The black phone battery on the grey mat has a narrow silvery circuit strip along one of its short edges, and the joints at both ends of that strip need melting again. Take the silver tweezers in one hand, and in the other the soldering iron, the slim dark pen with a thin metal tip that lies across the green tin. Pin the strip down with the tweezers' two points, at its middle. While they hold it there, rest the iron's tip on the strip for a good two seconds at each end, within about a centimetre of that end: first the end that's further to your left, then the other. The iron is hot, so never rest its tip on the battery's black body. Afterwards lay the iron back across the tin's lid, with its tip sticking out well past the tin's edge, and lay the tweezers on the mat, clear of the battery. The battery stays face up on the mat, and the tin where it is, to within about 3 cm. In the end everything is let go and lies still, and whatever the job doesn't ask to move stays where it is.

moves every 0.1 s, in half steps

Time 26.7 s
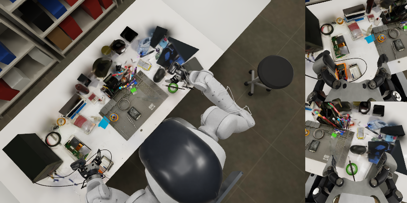C582 R524765340429559539547498588121e622740259 L404760213458558570585499552120e496748137

R504508496500498500460 L509506508486496492460
R511514491500496500460 L517512517472492483460
R522528486499494499460 L530510535453490476460
R528536483499494499460 L537514542440486470460e266434447
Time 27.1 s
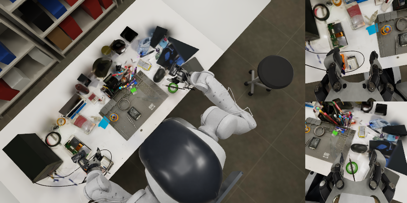C582 R526768338427558536543498590072e623739257 L408763216463579549580500560072e482747139

R531540480499492499460 L540506553439486468460e144292418
R531540480499492499465 L541526532420484464460e117196489
R532540481497492497481 L538542507402474460471e163164604
R531540480497492497492 L524550476382460457484e229158691
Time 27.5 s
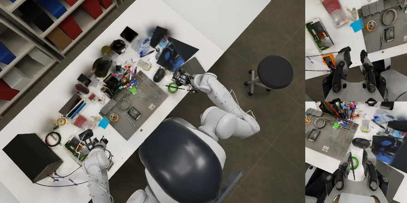C582 R531775334425559530537499593031e625736252 L423763237484592537586495551023e440728140

R530538481500492497500 L515566456364446456494e286160761
R531538480499492499500 L505578443343436458500e346170823
R531538480499492499500 L498590445350434476500e396220818
R532540481499494499500 L485596458363436494500e441270806
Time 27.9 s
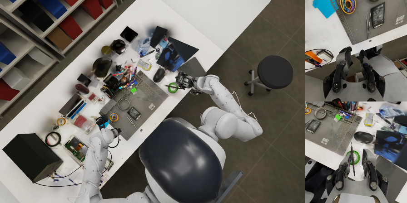C582 R537782330424560526531499595030e627733248 L445775245514599507586485548020e422712163

R531540480499492499500 L476602473404444521500e469304749
R531540480497492497500 L472604500452454546500e497302715
R531538480497492497500e521472507 L483610523501472559500e513344661
R529538478499492499500e526466511 L502618533535486565500e522412617
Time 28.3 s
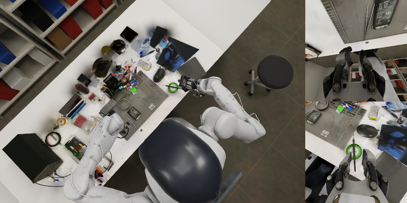C582 R542789326423560521525499597030e629730247 L454788251510599492579496561020e419696189

R529540478499492496500 L522620532550496563500e529472593
R527536479497492497500 L544620535560504559500e535532573
R517524486499494499500e517476517 L547604526556508549500e535556559
R513518490e521470524 L551586519549508539500e534566548
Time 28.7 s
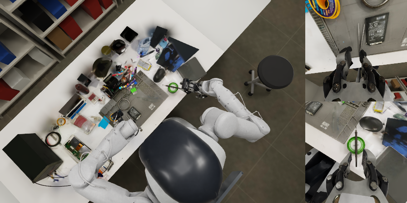C582 R546795323423561517521499598030e632726249 L458802258488598518580499561020e422696198

R508512491 L542558505533508527500e527554532
R506508494 L532534495516506513500e516534518
L517514491
hold
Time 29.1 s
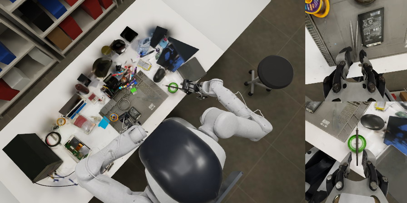C582 R547796322423562517521499598030e633724251 L463808258481594528581499558020e425701201

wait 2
R499510501 L497506497
R497520503 L497512494
R497526503 L497518494
R497528503e502500524 L500520494499498501500e510488527
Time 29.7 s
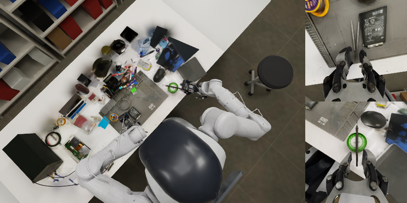C582 R547800323423562517521499598030e633726252 L463810257481594528581499559020e426702202

R497526503e505496527 L500516497e515480534
R499524499 L494510500
R499518499 L493508501
R497512500 L497508500e510484524
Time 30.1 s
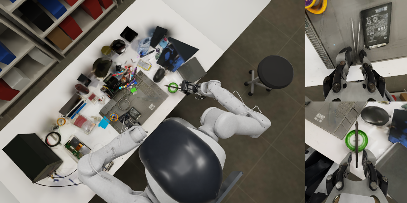C582 R547804323423562517521499598030e633726255 L463813257481594527581500559020e427700206

R499508501 L500506500e513476530
R499504501 L493502501
Re504494510 L494500503
Re504494510 Le504492507
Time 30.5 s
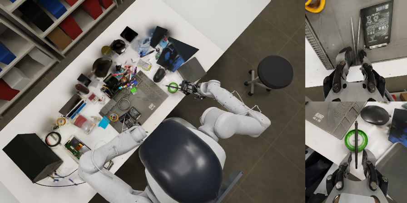C582 R547805323423562517521499598030e633726256 L463813257480594527581500559020e429697209

hold
hold
hold
hold
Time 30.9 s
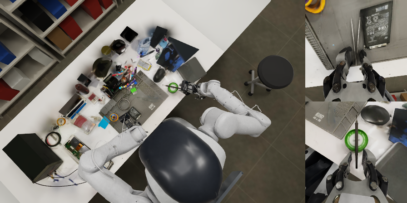C582 R547805323423562517521499598030e633725256 L463813257480594527581500559020e429697210

R500500500499500501470 L500500500500500500481
R500500500499500501470 L499502499500500500481
R500502500500500500482 L500502500500500500490
R500500500500500500493 L500502500500500500495e507488513
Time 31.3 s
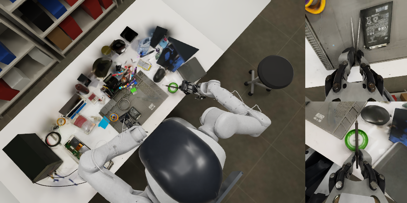C582 R547805323423561516521500598007e633725256 L463813257480594528581500559006e429696210

R500500500500500500493 L501502499500500500495e507488513
R500500500500500500493 L499500499500502500495
hold
hold
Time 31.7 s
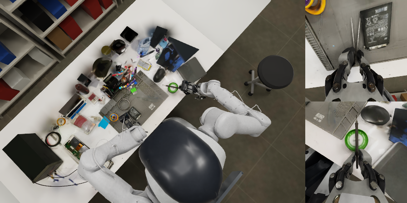C582 R547805323423561516521500598007e633725256 L462813258480594528581500558006e430695212

hold
hold
R500474500 L501482499
R500448500 L501462499
R476426485489492492493 L520444503493494493495
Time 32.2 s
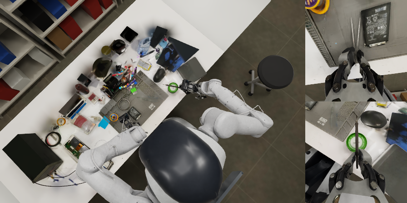C582 R546799322424563515521502598007e634722258 L463809256481595525581501559006e430691212

R454418467474484480493 L540438505486490486495e510438521
R422442451462472474493 L558452509481486479495e524444535
R406478442453468465493 L565468511479486479495
R400496436449464461493 L565480508477484478495
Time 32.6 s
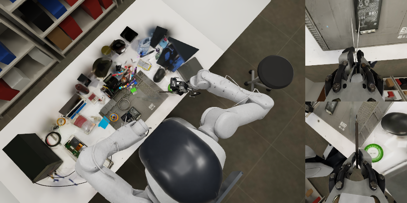C582 R531791311439576480508531595007e632717282 L475802255493599508574500567006e433683216

R415498447459468471493 L562482508479486479495
R449502475474476475493 L535490507490492487495e529474531
R439502468466476469493e392610542 L533494507491492489495e534468534
R408494451450470462493e336662527 L530492501484492490495
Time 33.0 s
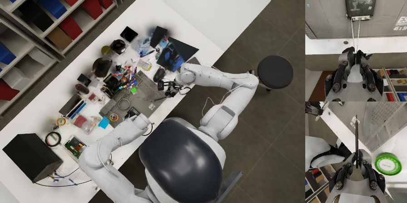C582 R522793303461579453503552585007e615718305 L484800255504600496568500573006e438681221

R376486435443466464493e294638545 L530500507487492490495
R365480429442460465493e269558582 L523510508493494493495
R393492449459466474493e310508577 L514514503497498494495e526488522
R430510474476476479493e358486557 L507510501e529478522
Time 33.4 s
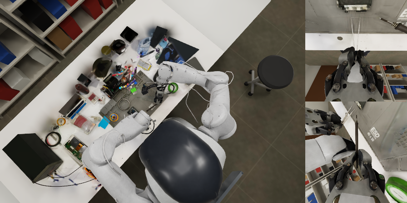C582 R505793292484565426501576566007e588732313 L488801255510599491566500575006e441681225

R465510499493488490493 L492504503
R492504506 L493500504
L500498503
L501498504
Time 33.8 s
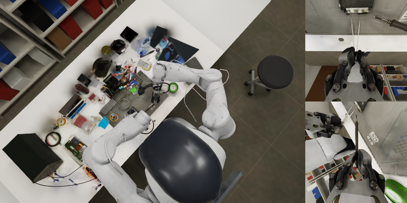C582 R502794292489564424501576564007e579731316 L487802255509599491566501575006e443679226

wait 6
R491502492 L497502503
R484504485 L496502504
R471506472 L496504504
R463506466e472492509 L496506504e513494510
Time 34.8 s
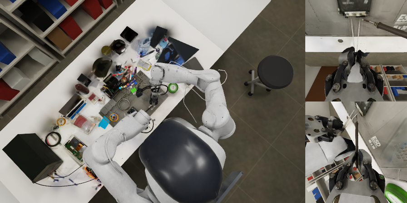C582 R498795288488564424501577564007e577731316 L487802257509599492566500575006e443679226

R463506464e469486512 L494508503e514494511
R469506472 L492506503
R480510483 L493506501
R489516492 L496506499
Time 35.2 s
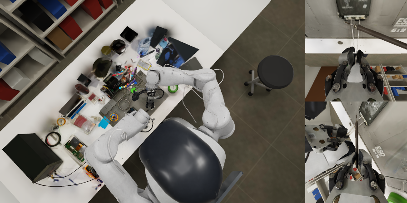C582 R493796283489564424501577564007e572730317 L486803258509599492566500575006e445678227

R499514499e493490507 L499504496
R500506497e496488510 L500504494
R501500504 L500504494
L500502494
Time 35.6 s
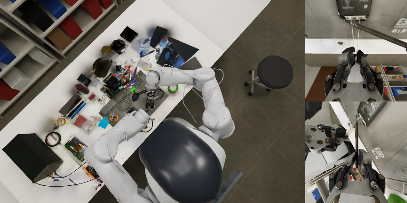C582 R492797283489564424501577564007e571729317 L486803258509599492566500575006e445679227

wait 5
R501502501 L501504499
R503506503 L501508499500498503495
R503506503 L501508499
R503506500e496484510 L500506500
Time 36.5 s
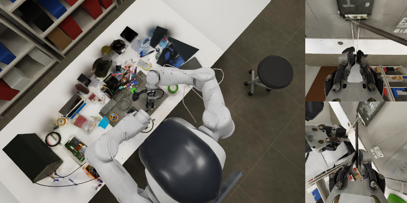C582 R493798283488564424501577564007e571729318 L486804257508599492566501575006e445679228

R501504499e494484511
R503502506
R500500503
hold
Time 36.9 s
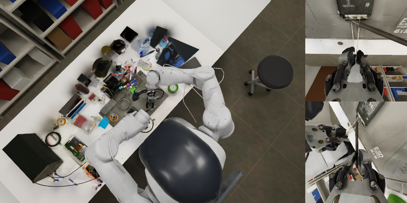C582 R493798283488564424501577564007e571727319 L486804257508599492566501575006e445680228

hold
hold
hold
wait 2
R499504501
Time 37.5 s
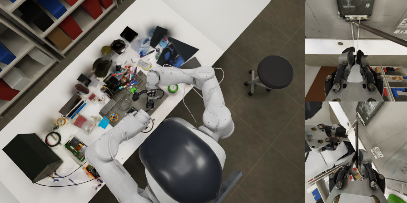C582 R493799283489564424501577564007e570727319 L486805257508599492566501575006e445680228

R497508500 L501502499
R497506500
R500502497
R500502497
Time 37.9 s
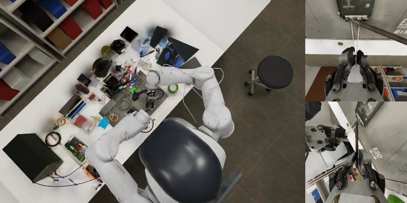C582 R492799283488564424501577564007e570727319 L486805257508599492566501575006e445680228

hold
R501504499
R501504499
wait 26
R501488501
R503478503
R517476522
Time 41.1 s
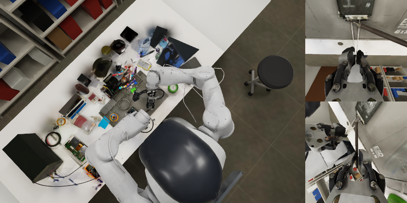C582 R494798284490564424501576564007e571727319 L486805257508599492566501575006e445680228

R527478538
R530486544e523470517
R527492538e516470515
R514502525
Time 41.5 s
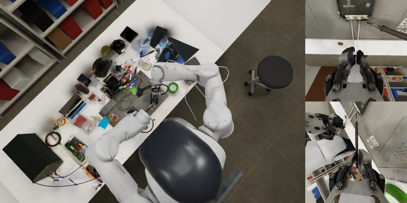C582 R500797291489564424501576564007e575723321 L486805257508599492566501575006e445680228

R503510511
R494506500
R496500499
R494494500
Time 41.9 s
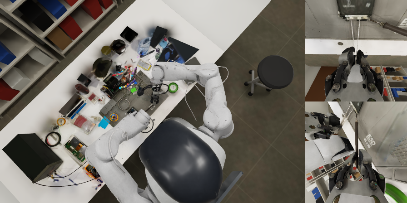C582 R501799292489564424501576565007e575723321 L486805257508599492566501575006e445680228

R494494500
R494494500
R494494497
R496494499
R496494499
R497496500
hold
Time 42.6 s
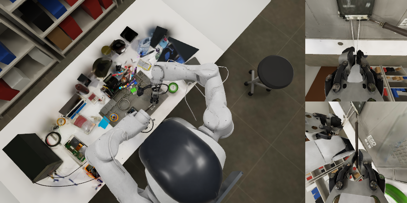C582 R500798291489564424501577564007e575723321 L486805257508599492566501575006e445680228

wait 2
R500504500 L500502500
R501510499 L500504500
R501510499
R501508499
R501506499e494490506
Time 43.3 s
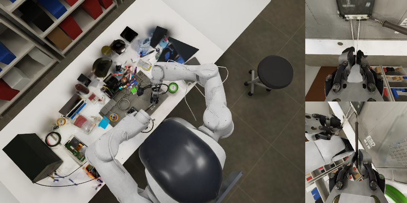C582 R500799291488564424501577564007e574723321 L486805257508599492566501575006e446680228

R501504499e494488506
hold
hold
hold
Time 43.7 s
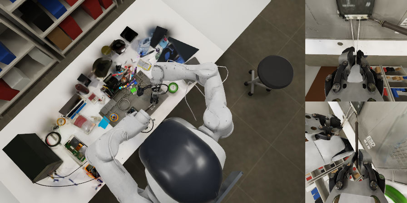C582 R500799291488564424501577564007e574722322 L486805257508599492566501575006e446680228

hold
hold
hold
hold
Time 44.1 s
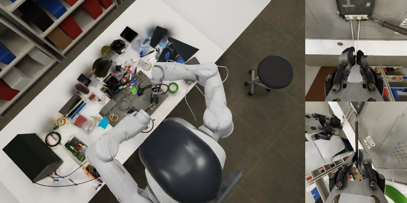C582 R500799291489564424501577564007e574721322 L486805257508599492566501575006e446680228

hold
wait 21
R501478501 L501496499
R503456503 L501494499
R526448525513508510493 L501484501
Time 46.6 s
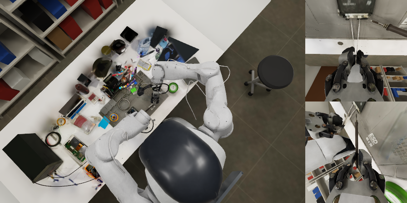C582 R502795292488565425501575566007e579718322 L486805256508599491566501575006e445680228

R551454548526516520493 L499476504
R580476559540524528493 L487476504503500503495
R585492553546526533493 L476480502506500506495
R594500547547528535493 L459492502511498511495
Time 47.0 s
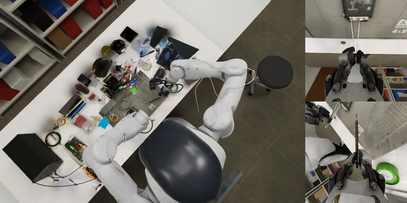C582 R515792305461578451500553585007e605704318 L483801257505600495566501575006e444677226

R594502544547528535493 L451502502513498513495
R597504541547528535493 L442510496513496515495
R597504541546528533493 L436514499516496518495
R599506541544528532493 L428516497516496521495
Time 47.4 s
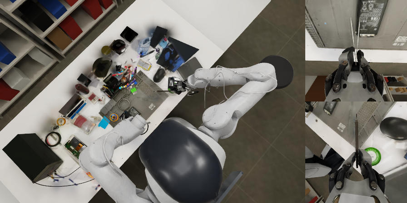C582 R533792316434574491509520598007e623687307 L471803258493600506564500577006e441676224

R598510543546528533493 L422516497517496522495
R580534530533522524493 L429524495516496521495
R561560518520514514493e480532526 L436532494514496517495
R526558505510506507493e476542530 L465538493507498510495
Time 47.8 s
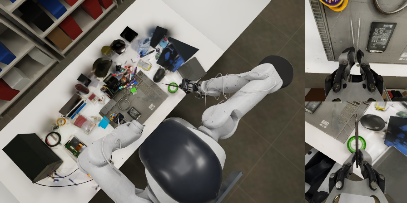C582 R546797323423562516521501598007e625685306 L459807258480597516562499578006e439678222

R511550494 L486540494
R497522497 L500524500
R497508500 L500508500e494512494
Le493504493
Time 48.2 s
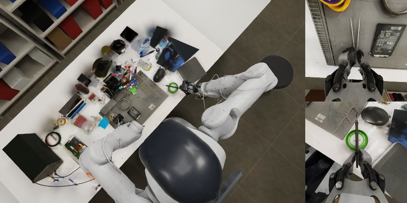C582 R547804322423562516521500598007e622690308 L457812257478596516562500579006e439683222

hold
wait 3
R499502501 L499502501
R499508501 L499506501
R499510501 L499508501
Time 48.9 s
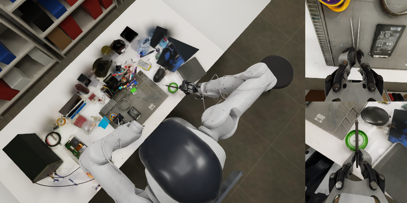C582 R547804323423562517521500598007e622690308 L457813257478596517562500579006e438683222

R500506500 L500504500
hold
hold
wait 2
R500500500500500500521 L500502497501502499523
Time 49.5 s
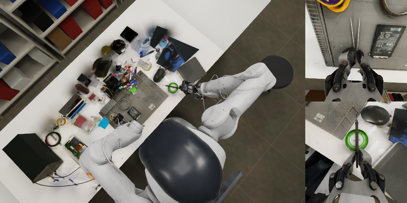C582 R547805323423562517521500598008e622691309 L457813258479596517562500579008e438684222

R500500500500500500521 L500502497501502499523
R500500500500500500517 L499500499500500500519
L500500500500500500505
hold
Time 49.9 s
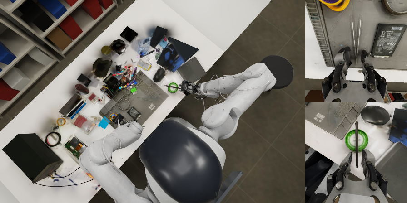C582 R547805323423562517521500598027e622691309 L457813257479596517562500578028e438684222

hold
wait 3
R500496500 L500494500
R500490500 L500490500
R500468500 L499468501
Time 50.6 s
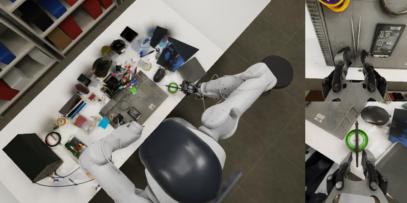C582 R547803322423562517521500598027e622689308 L457812257479596517562499578028e438682221

R497450500 L499450501
R496436501 L500436503
R497432500 L501432501
R499456501 L500456503e487470482
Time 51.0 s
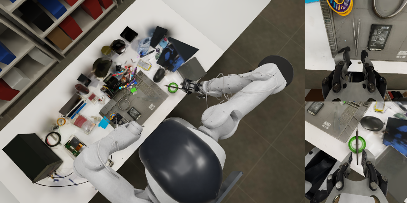C582 R547792322423562517521500598027e625681304 L457801257479596517562500578028e437674219

R499482501 L499482501e490494487
hold
hold
hold
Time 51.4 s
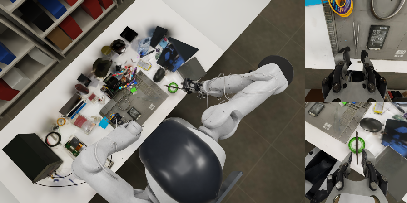C582 R547791322423562517521500598027e626679303 L457799257479596517562499578028e435673218

hold
hold
hold
hold
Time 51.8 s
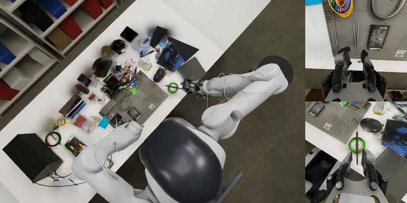C582 R547791322423562517521500598027e626679303 L457799257479596517562499578028e435673218

hold
hold
hold
hold
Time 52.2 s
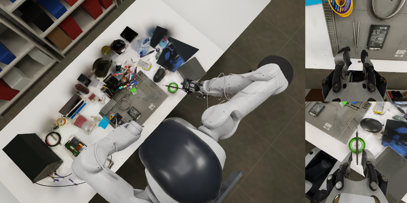C582 R547791322423562517521500598027e626679303 L457799257479596517562499578028e435673218

hold
hold
hold
hold
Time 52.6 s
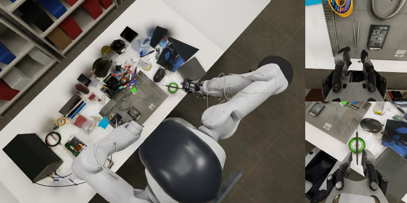C582 R547791322423562517521500598027e626679303 L457799257479596517562499578028e435673218

done
